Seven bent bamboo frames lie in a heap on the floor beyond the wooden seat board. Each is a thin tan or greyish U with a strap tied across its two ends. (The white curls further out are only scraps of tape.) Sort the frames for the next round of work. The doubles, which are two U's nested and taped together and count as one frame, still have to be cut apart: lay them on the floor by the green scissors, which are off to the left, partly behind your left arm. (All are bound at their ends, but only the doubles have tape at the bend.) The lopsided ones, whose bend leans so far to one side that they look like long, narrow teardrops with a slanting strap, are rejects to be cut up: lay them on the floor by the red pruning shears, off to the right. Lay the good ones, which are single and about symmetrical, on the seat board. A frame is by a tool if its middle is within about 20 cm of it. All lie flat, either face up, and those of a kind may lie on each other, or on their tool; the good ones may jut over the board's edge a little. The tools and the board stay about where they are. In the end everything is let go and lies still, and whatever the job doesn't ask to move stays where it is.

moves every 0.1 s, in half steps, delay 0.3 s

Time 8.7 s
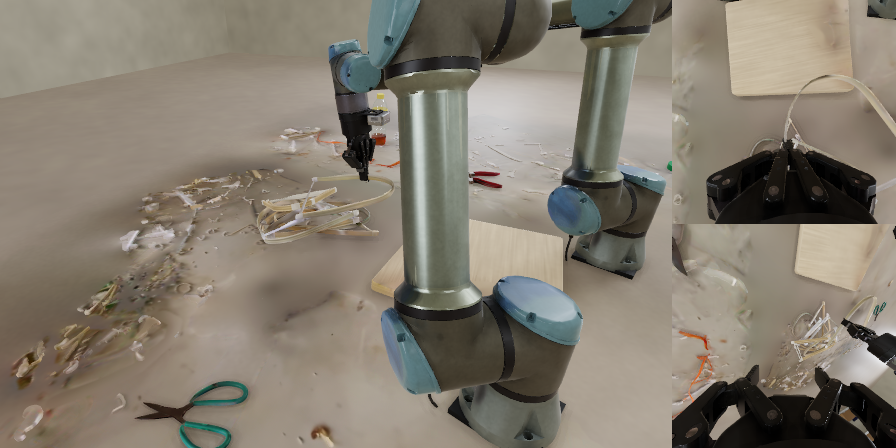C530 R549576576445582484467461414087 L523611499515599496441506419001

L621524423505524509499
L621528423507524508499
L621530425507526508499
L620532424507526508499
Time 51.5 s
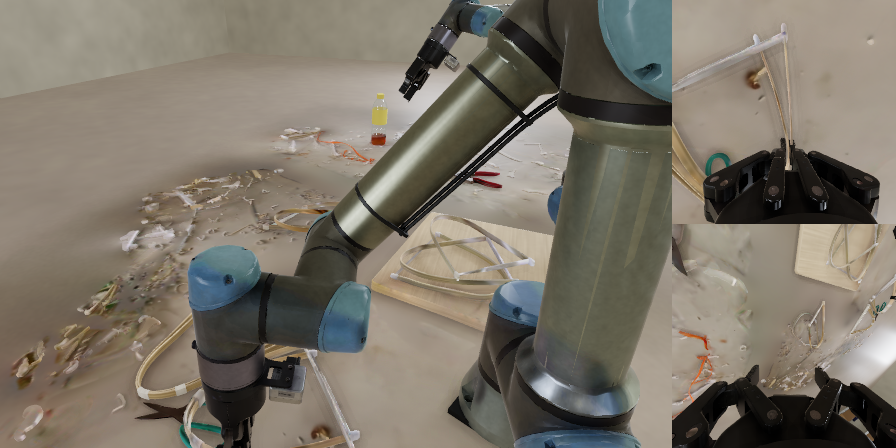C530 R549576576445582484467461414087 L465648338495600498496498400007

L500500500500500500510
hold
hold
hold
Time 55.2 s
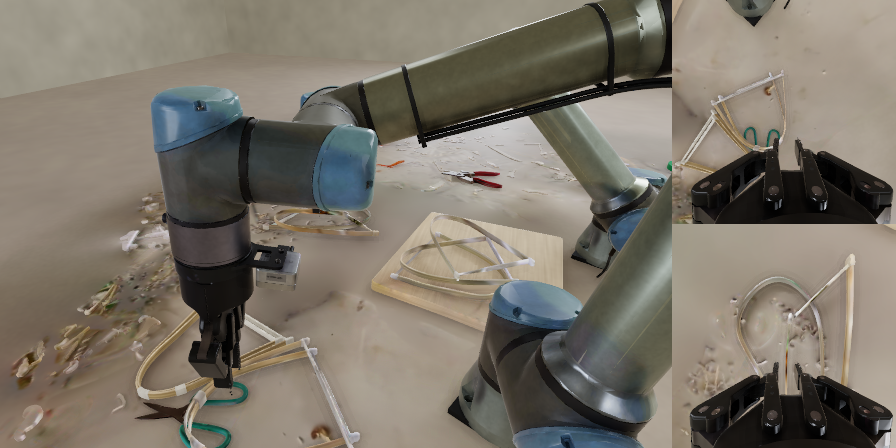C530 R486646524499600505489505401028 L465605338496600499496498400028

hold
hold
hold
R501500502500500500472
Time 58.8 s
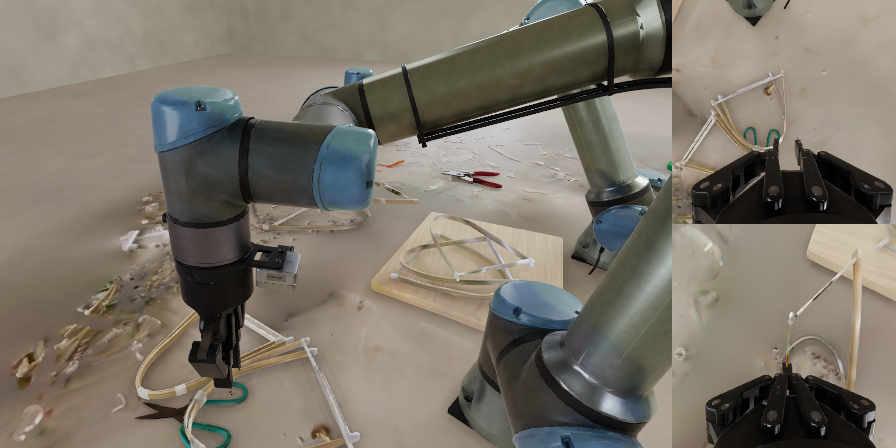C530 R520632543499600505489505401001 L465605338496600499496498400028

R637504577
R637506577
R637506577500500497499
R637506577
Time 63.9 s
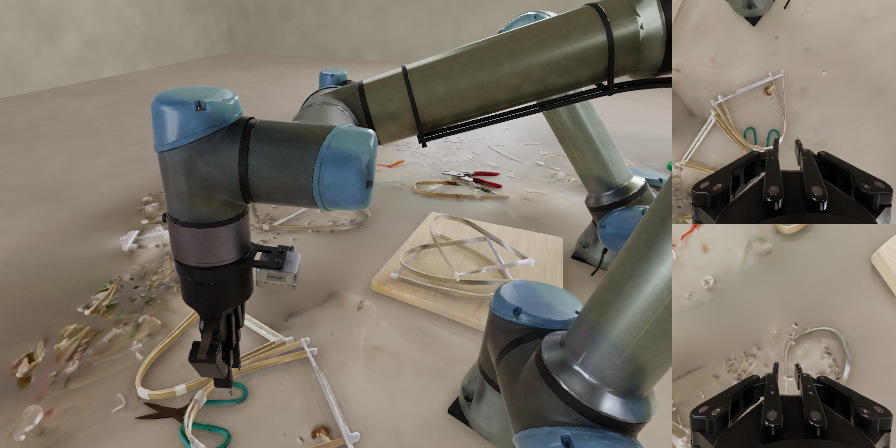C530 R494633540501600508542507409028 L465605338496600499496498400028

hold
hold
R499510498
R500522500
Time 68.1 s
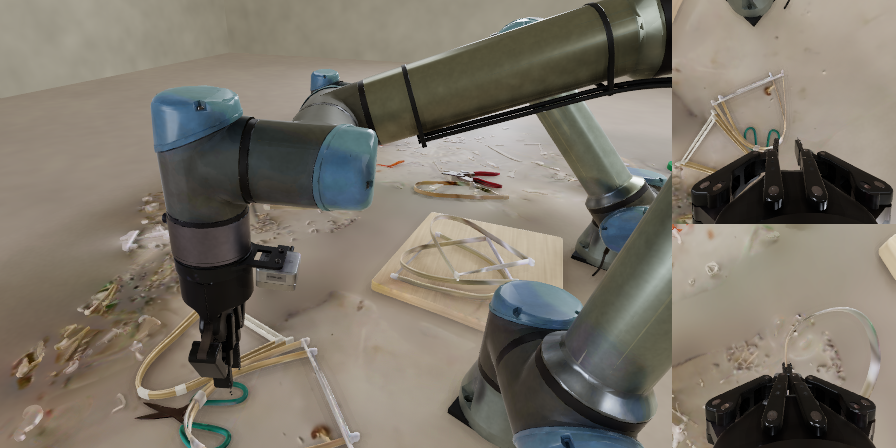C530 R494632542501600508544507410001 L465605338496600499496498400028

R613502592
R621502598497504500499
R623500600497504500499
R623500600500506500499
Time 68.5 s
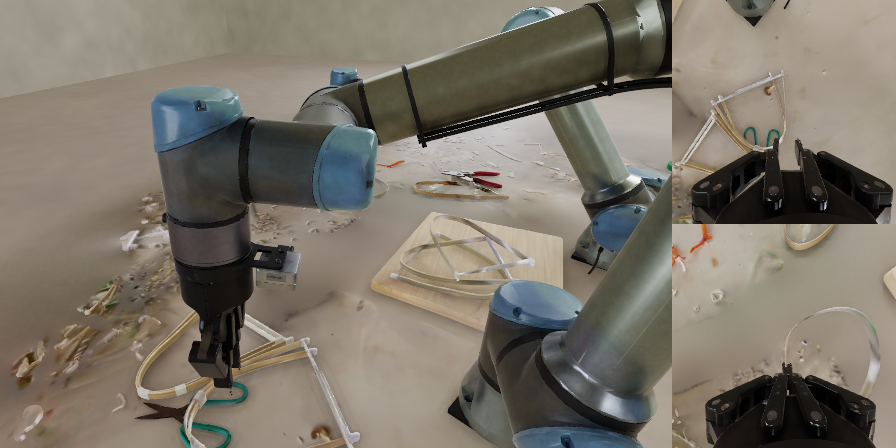C530 R511633556501600508541507409001 L465605338496600499496498400028

R621500598
R620502600500504500499
R620502600498504501499
R620502600498506501499
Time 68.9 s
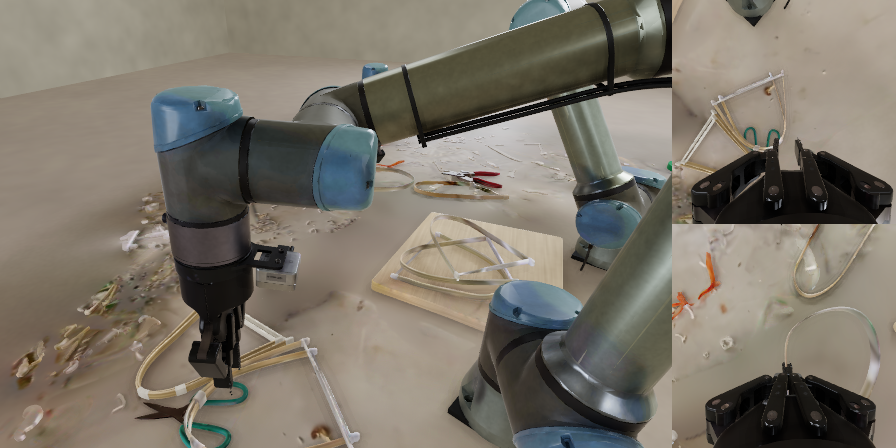C530 R534633574501600508538507408001 L465605338496600499496498400028

R621500598
R621502598499506498499
R621502598
R621502598500506500499
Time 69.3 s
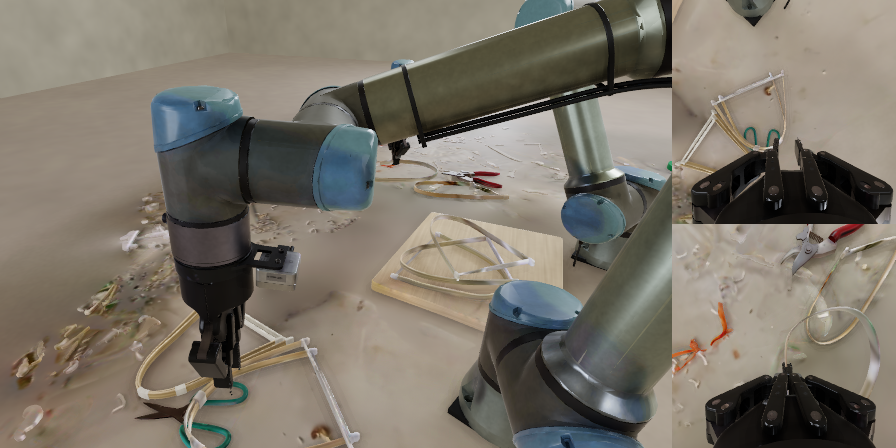C530 R556633593501600507536506407001 L465605338496600499496498400028

R621502598
R620504600500506500499
R620506600
R621504601497506500499
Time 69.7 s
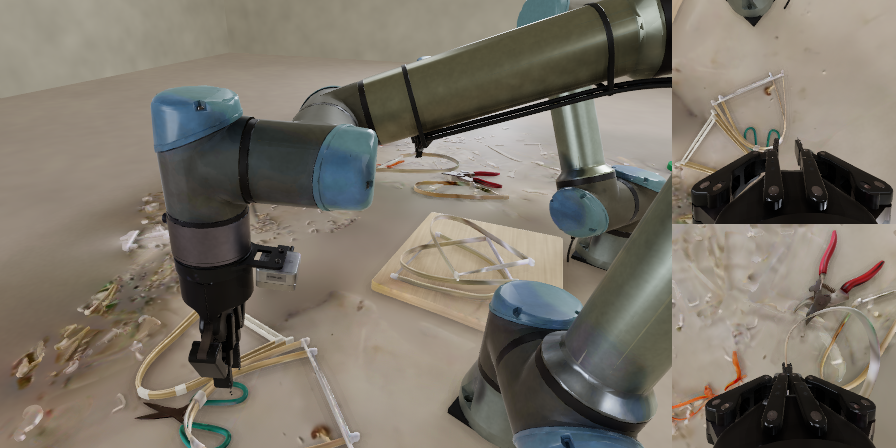C530 R579633611501600507533506406001 L465605338496600499496498400028

R621504598
R621506598498506501499
R620508597
R604534584500504500499
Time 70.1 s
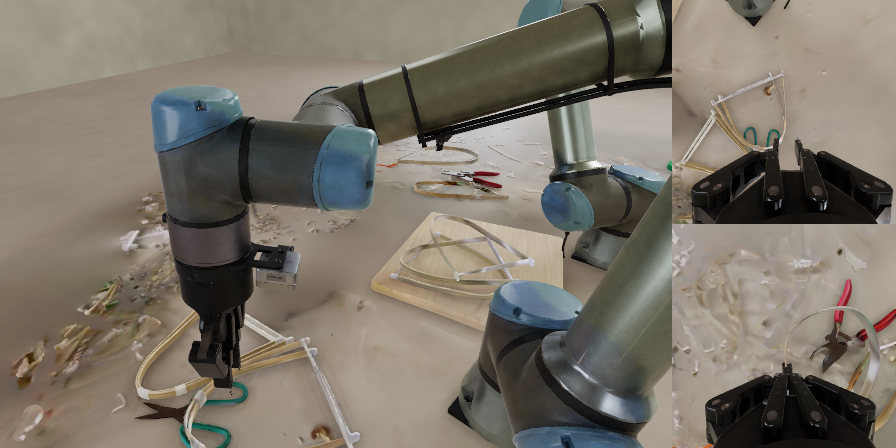C530 R601633630501600506530505405001 L465605338496600499496498400028

R585560572
R544574538
R519566515
R499550498
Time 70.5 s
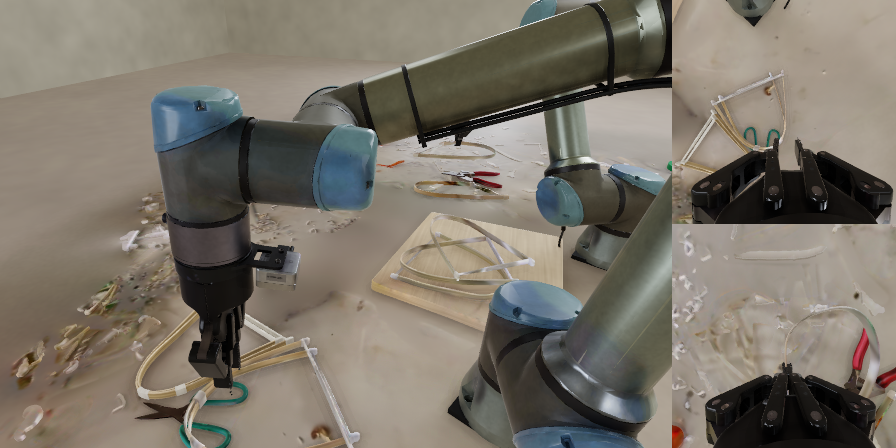C530 R621638645501600506528506404001 L465605338496600499496498400028

R499540498
R499522498
R499512498
R499506498
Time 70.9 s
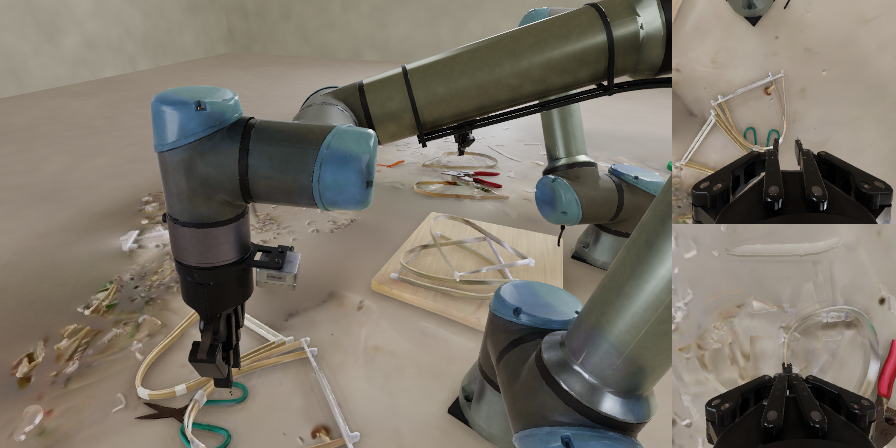C530 R623647648501600507528506404001 L465605338496600499496498400028

R499504498
R499504498
R499504498
R499504498
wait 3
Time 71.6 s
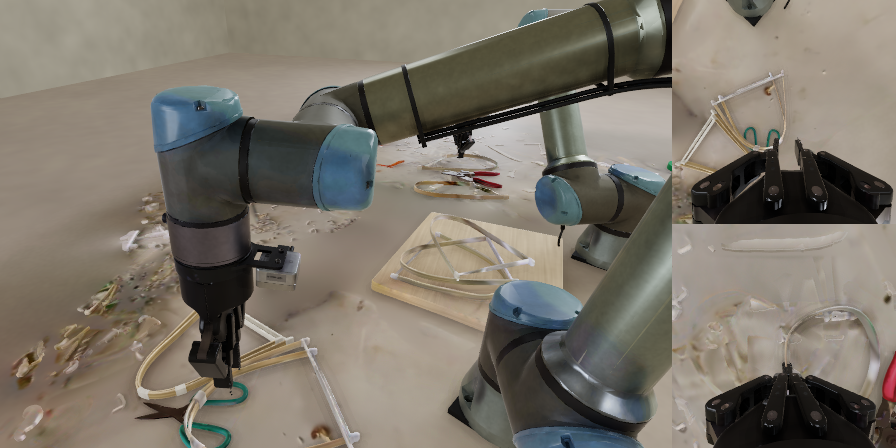C530 R623649648501600506528506404001 L465605338496600499496498400028

hold
R500500500500502500527
R500500500500502500527
R500500500500502500527
R500500500500500500514
hold
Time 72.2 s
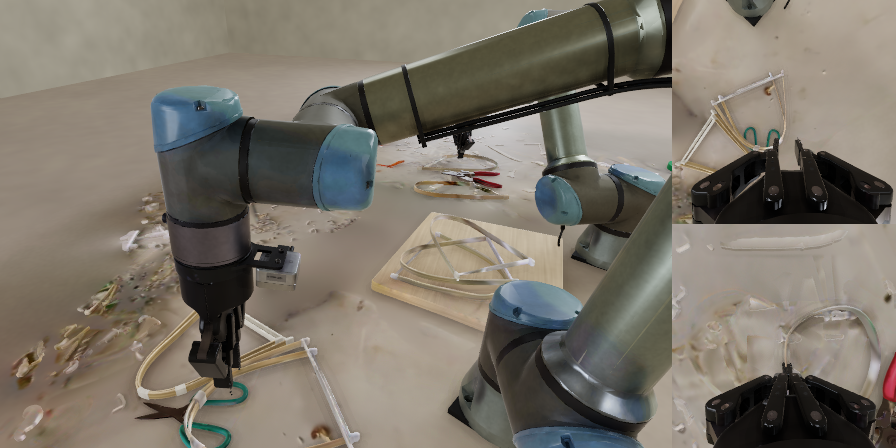C530 R623649647501600506527506404014 L465605338496600499496498400028

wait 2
R500484500
R500470500
R500430500
R499398498
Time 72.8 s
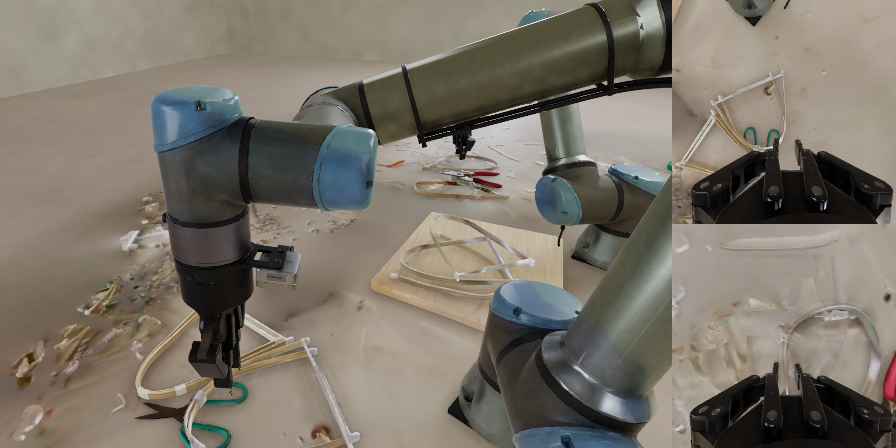C530 R623649647501600506527505404028 L465605338496600499496498400028

R500364500
R498350501
R500354506
R500370506
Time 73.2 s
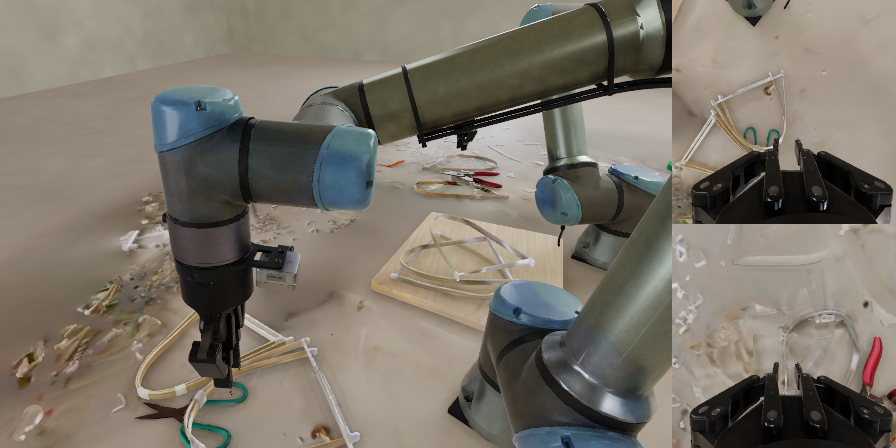C530 R623634647501600505527505404028 L465605338496600499496498400028

R501408504
R500436503
R501470502
R501484502
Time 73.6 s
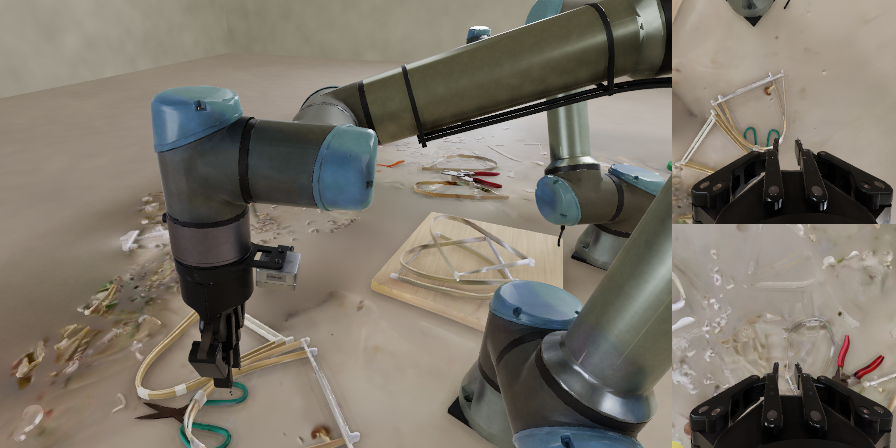C530 R623610647501600506527505404028 L465605338496600499496498400028

R501494502
R501496502
R501496502
R501496502
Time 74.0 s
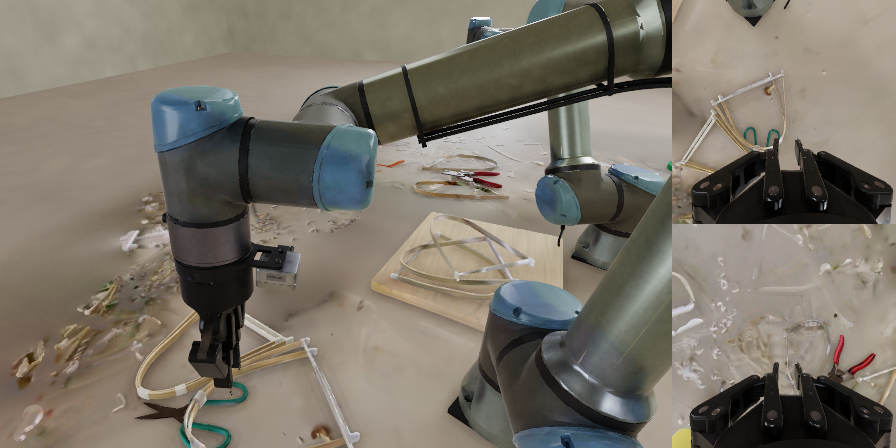C530 R623607647501600506527505404028 L465605338496600499496498400028

R500496500
hold
hold
hold
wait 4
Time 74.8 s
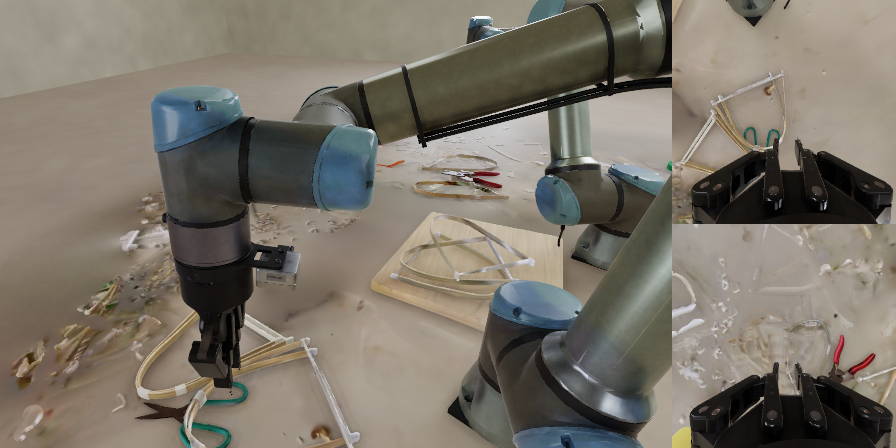C530 R623606648501600506527506404028 L465605338496600499496498400028

hold
hold
hold
hold
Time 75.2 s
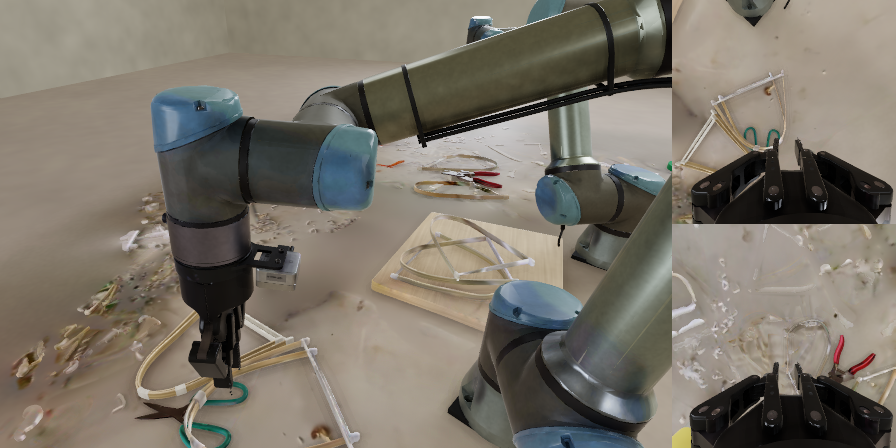C530 R623606648501600506527506404028 L465605338496600499496498400028

hold
hold
hold
hold
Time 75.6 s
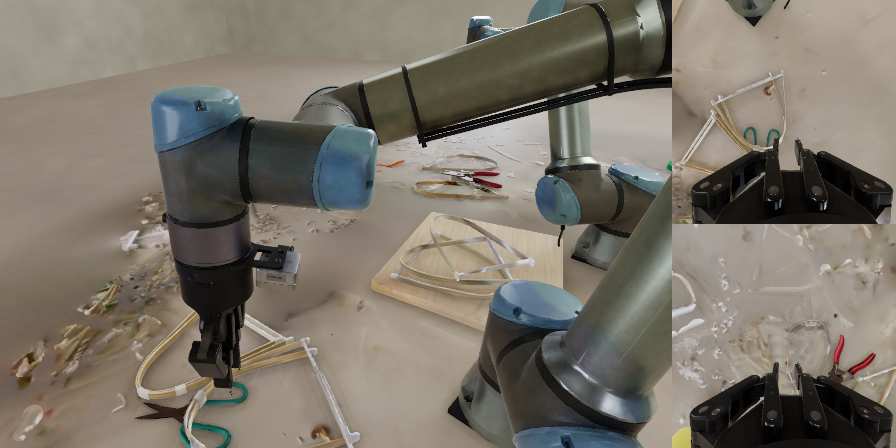C530 R623606647501600506527506404028 L465605338496600499496498400028

done
